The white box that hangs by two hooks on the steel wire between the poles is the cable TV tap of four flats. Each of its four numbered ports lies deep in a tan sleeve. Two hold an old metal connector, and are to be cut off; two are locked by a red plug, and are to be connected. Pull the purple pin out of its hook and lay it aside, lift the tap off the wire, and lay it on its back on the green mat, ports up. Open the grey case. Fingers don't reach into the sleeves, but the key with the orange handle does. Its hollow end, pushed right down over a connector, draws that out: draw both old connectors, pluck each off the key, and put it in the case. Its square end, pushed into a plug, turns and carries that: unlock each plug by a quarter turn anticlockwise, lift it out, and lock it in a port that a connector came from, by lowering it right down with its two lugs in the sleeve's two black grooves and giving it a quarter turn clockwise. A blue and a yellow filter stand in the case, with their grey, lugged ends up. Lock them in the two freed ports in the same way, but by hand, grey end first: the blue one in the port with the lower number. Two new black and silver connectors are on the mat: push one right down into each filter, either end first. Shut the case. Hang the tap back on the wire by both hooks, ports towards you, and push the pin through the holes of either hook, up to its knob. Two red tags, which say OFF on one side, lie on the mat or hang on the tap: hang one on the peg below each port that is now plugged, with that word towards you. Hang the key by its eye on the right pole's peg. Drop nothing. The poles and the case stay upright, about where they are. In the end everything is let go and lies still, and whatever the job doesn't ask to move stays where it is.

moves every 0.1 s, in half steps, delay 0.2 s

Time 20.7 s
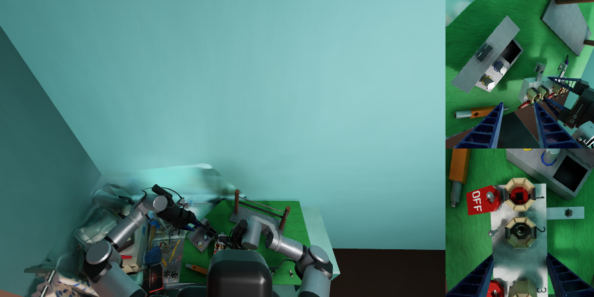C545 R506784349465594507510497599064e584728317 L465758367561579498579440511041e395697314

R496534500498502498490 L494488496503520480500
R496530494 L494492500501514484500
R498524500 L494494500503512486500
R498522500 L496492498503514486500
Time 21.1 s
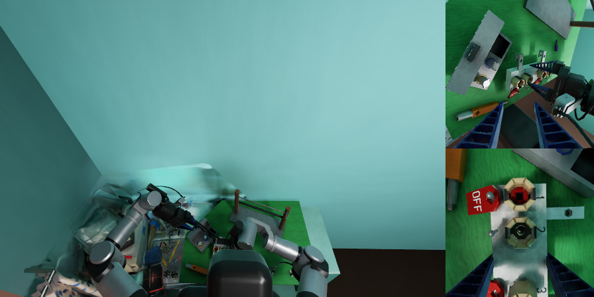C545 R505791348467594504512500599064e582730317 L464756367569572491572431501041e396701315

R500518500 L494494500501512490500
R500514500 L496494500500508492500
R498512500 L498492502502506492500
R498510500 L500494500502504494500
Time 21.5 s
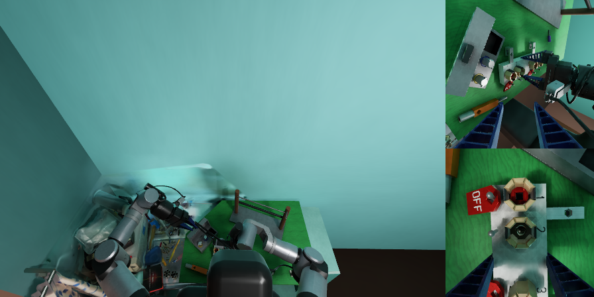C545 R504794348466594504512500599064e582732316 L463755366574566485566425494041e398703317

R500504500 L498494498502508492500
L496492496503514488500
L496490500503516486500
L498490502503512486500
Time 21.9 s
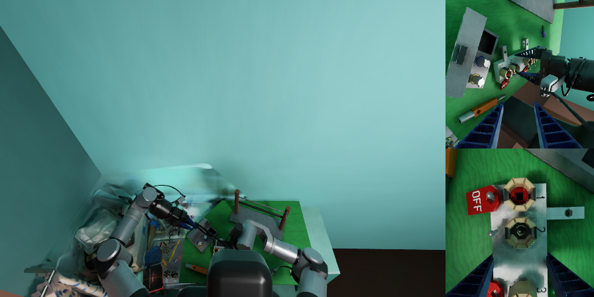C545 R504795348466594504511500599064e581732316 L463754365576562481560421488041e400704318

L500494502500504492500
L498498502
hold
hold
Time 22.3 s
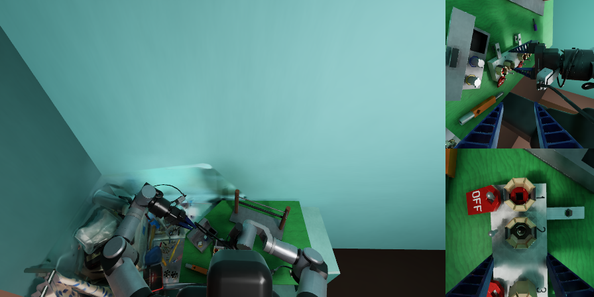C545 R504795348466594504511500599064e581732316 L462753365579557477555418484041e403706321

hold
hold
R500500500500500500514
R500500500500500500513
R516454499500500500511
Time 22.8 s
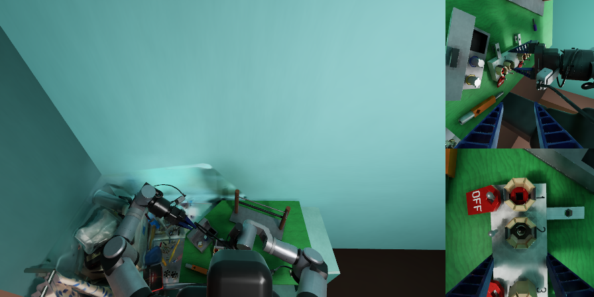C545 R504795348466594504511500599064e582731316 L462753365579557477555418484041e403706321

R532408496
R510386499
R480390491502502500500
R453394485502504502500
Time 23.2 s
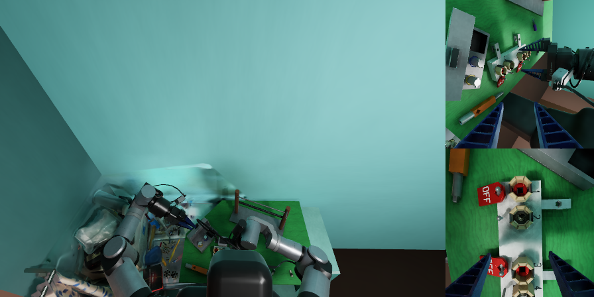C545 R508781347467594504512500599075e583726319 L462753365579557477555418484041e403706321

R441398483502504502500e457428552
R425414476502506500500e445422551
R417428477502506498500
R421472474500504500500
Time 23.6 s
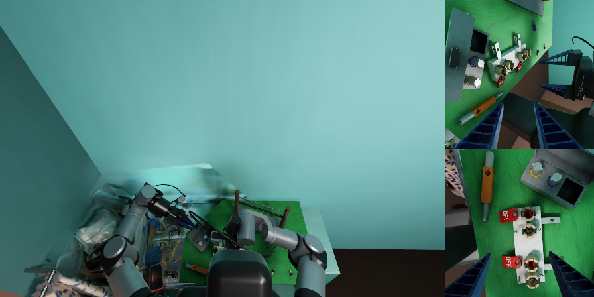C545 R498763344465594505517501599075e577717326 L462753365579557477555418484041e403706321

R435506478500506500500e449474515
R439520477500506500500e453474511
R465510488
R472526490500502498500
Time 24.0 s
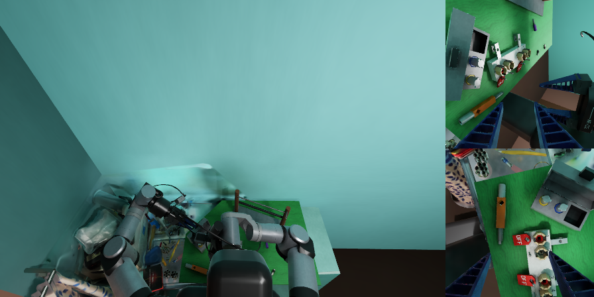C545 R482759339465593507521500598075e564710331 L462753365579557477555418484041e403706321

R464544490500506498500
R457556480e464512498
R473538489e480502499
R478540493500504500500
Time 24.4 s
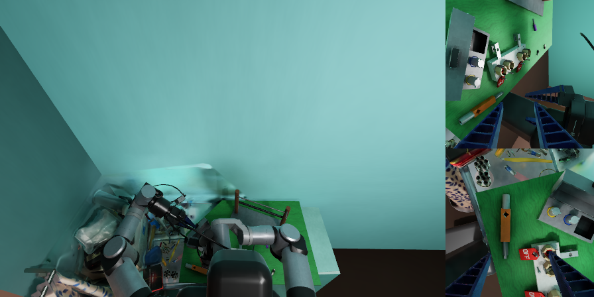C545 R473767336465593508524500597075e557711332 L462753365579557477555418484041e403706321

R472552492
R473564485498504498500
R480546491
R484538491
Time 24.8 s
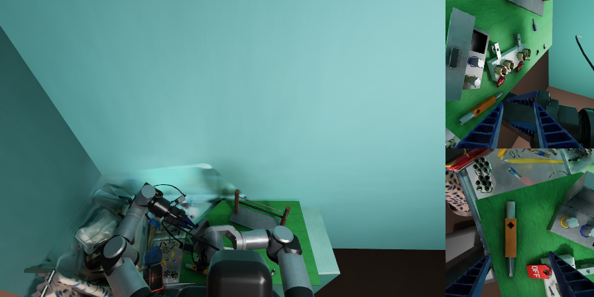C545 R467776335465593510526500597075e553714330 L462753365579557477555418484041e403706321

R486536495
R488534493
R490526495498502500500e492498500
R492522498e494492502
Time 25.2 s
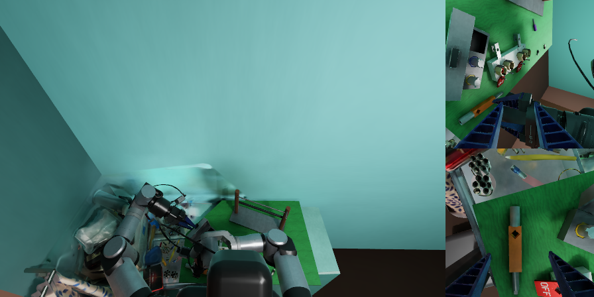C545 R464784333466593510527500596075e549718329 L462753365579557477555418484041e403706321

R496518500
R496514498
R494512498500502500500
R496514498
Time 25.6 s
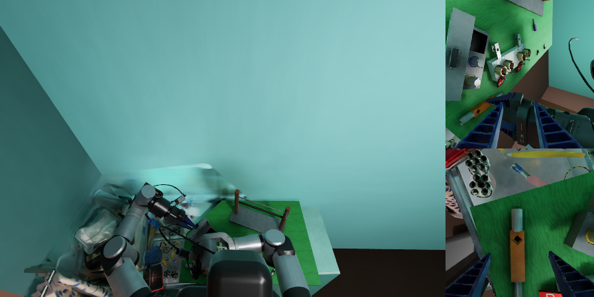C545 R463787333466593509527500596075e548718329 L462753365579557477555418484041e403706321

R496516498
R496510498e494488504
R498504498e496486506
hold
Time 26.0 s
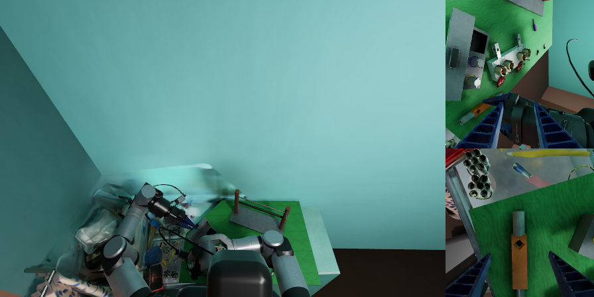C545 R461790332465593509528501596075e547719328 L462753365579557477555418484041e403706321

R504500502
hold
hold
hold
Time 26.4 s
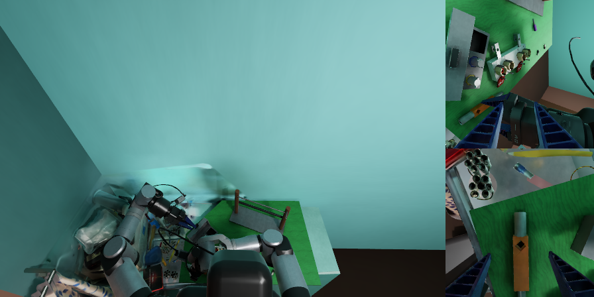C545 R461790332465593510528500596075e547717329 L462753365579557477555418484041e403706321

hold
R500512502500502500470
R498520502500502500470
R496520500500500500482
R496512500
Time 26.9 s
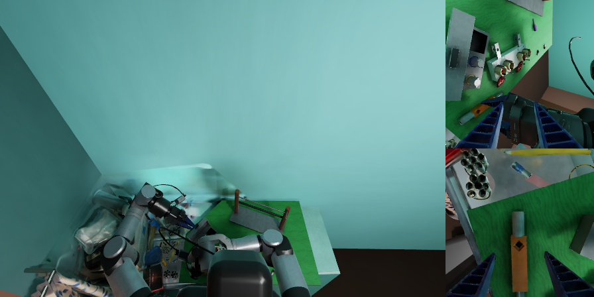C545 R462792333466593510529500596049e547718329 L462753365579557477555418484041e403706321

R496510500
R496512500e494494502
R496516500e494492502
R498514502
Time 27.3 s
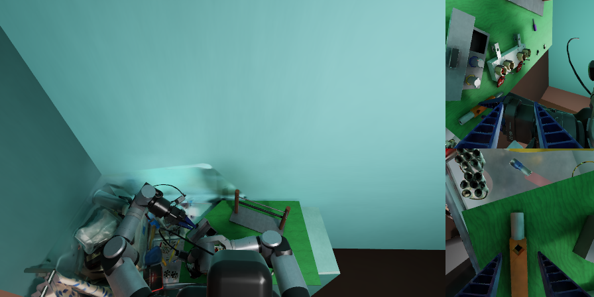C545 R461794333466593510529500596047e546719328 L462753365579557477555418484041e403706321

R498510500
R496504498
hold
hold
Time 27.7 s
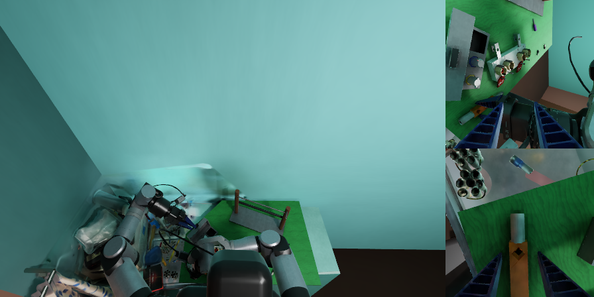C545 R461796333466593510528500596047e545718328 L462753365579557477555418484041e403706321

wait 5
R500500500500500500460
R500500500500500500460
R500500500500500500467
R500500500500500500479
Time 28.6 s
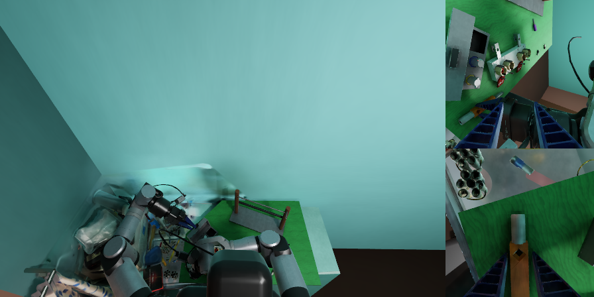C545 R460796333466593510528500596021e545718328 L462753365579557477555418484041e403706321

R500500500500500500479
R500500500500500500479
R500470500
R500440500
R498422502
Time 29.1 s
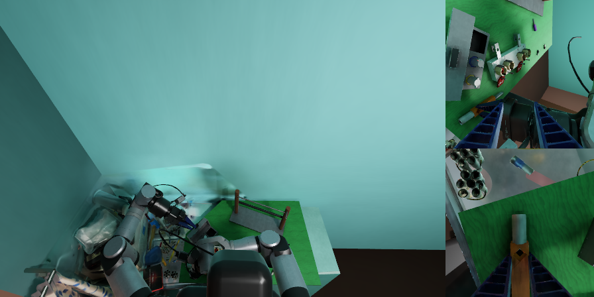C545 R461796333466594510528500596022e545717329 L462753365579557477555418484041e403706321

R498424502
R498438502
R524450509498510500490
R549458515494518498490
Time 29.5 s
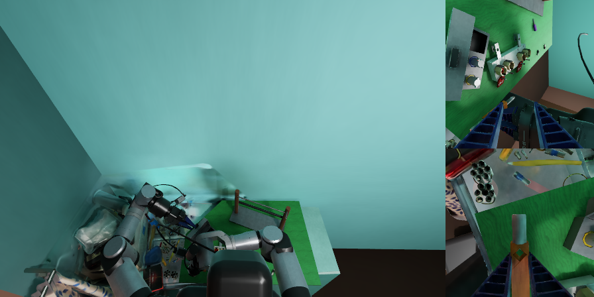C545 R460781333466593510528500596022e547711331 L462753365579557477555418484041e403706321

R545468516496514500490 Le500486502
R545480514496514500490 Le500486502
R561490515492520500490e554490503 L496504500
R571492520492524500490
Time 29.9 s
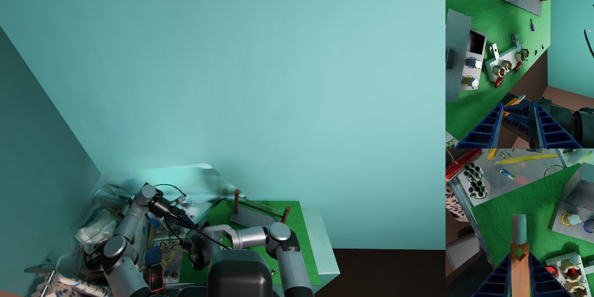C545 R469775336467594510538503592022e553708332 L463752365579556477554417484041e403705321

R543494512496514500490
R544494510494514498490 L525500491
R559492513492520500490 L547500485
R571492522492524500490 L555500477
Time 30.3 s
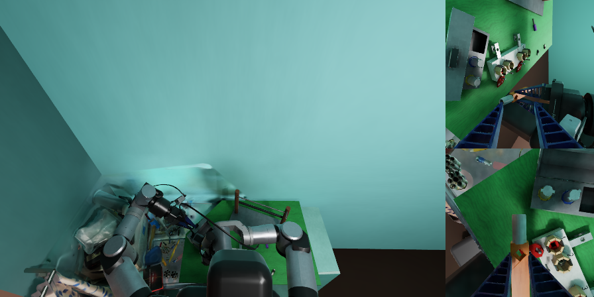C545 R481774339470595510551508586022e564706332 L464752365579557478555418484041e403704321

R544494510494514500490 L535500484
R543494512494514498490 L535500484
R559494515492520498490 L547500483
R573492522492524498490 L555500477
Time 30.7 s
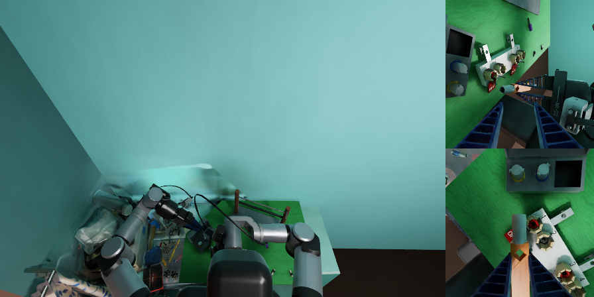C545 R491773343471595509561511578022e572706331 L472752362579557478555418484042e401705319

R546494510496514500490e537508486 L535502484
R545494512496514500490e535508486 L535502482
R557494515492520500490 L547504481
R571492522492524498490 L555502477
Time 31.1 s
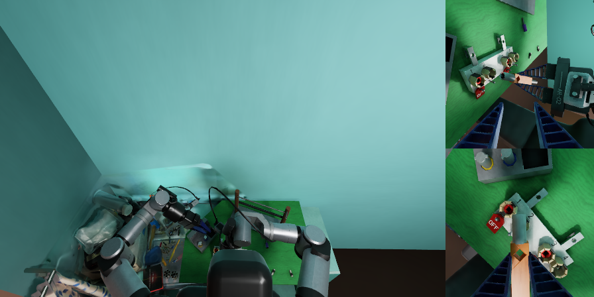C545 R504772346474596508572514568022e582705328 L482752359579557478555418484042e401705319

R545494514494516500490 L537502484
R518496507486552503490 L513500491
R502498500476592507490
R502498500473604509490
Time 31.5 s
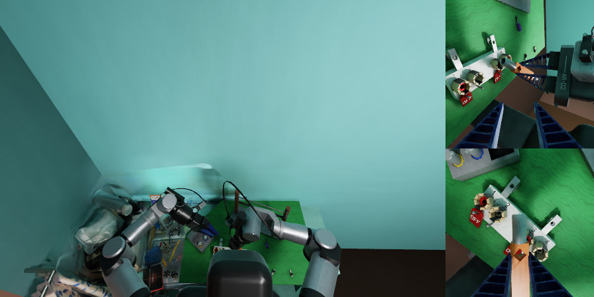C545 R513771349475597507587519546022e589706325 L490752356579557477554418484042e402705320

R502498500473604509490
R500498500473604509490e511530487
R498498500473604509490e509534484
R498498498473602509490
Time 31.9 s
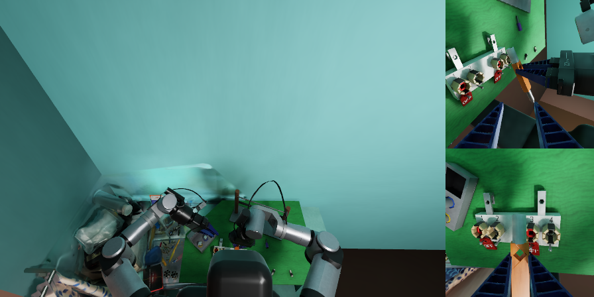C545 R514772349476597507594525476022e591708323 L490752356579557477555418484042e402705320

R500496498473602509490
R500498498473604509490
R500498500475604509490
R500496498475602509490 L524518493
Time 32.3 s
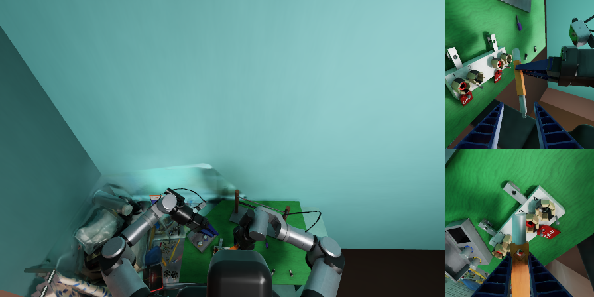C545 R514772349475597507535515408022e593714320 L490752356579557477555418484042e402706320

R500496498473602509490e499532488 L547534487
R500498498486556503490e496522492 L533526486
R496498498498510502490 L525524489
L532528492
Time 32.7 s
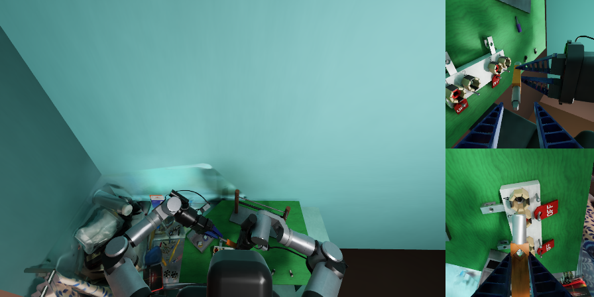C545 R514772349475597507474500404022e594717318 L495756354579557477554418484042e404707321

L535528484
L517516491
L512514493e510518501
L516516495e510520501
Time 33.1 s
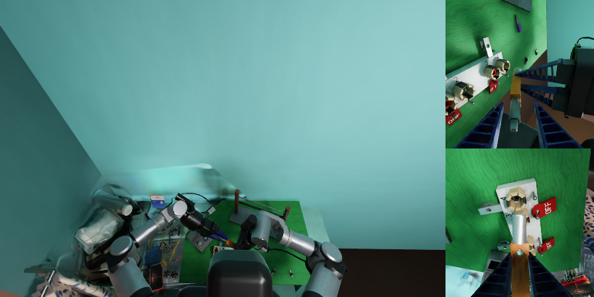C545 R514772349475597507471500404022e593718317 L501760352579557477554418484042e406710322

L520512493
L514510497
L510510495
Re504488502 L508510494
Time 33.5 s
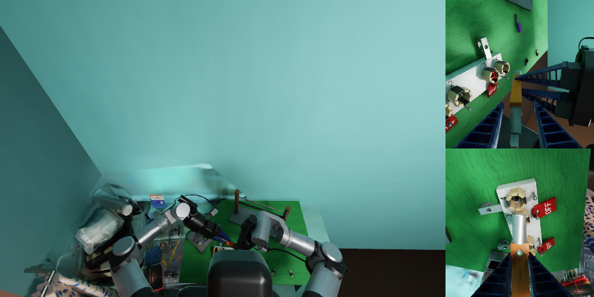C545 R514772349475597507472500404022e594718317 L504762352579557477554418484042e407713322

Re504488502 L508510496
L508510496
L506508496
L504508496
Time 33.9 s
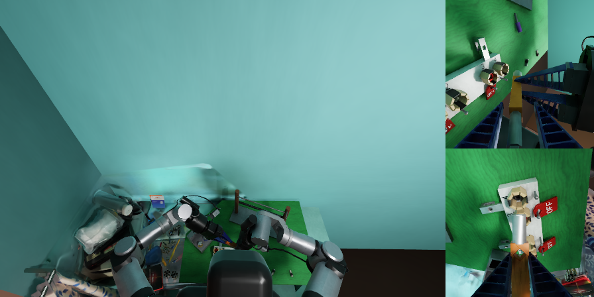C545 R514771349475597508471501404022e594717318 L506764351579557477554418484042e408714322

L504506498
L502504498
hold
hold
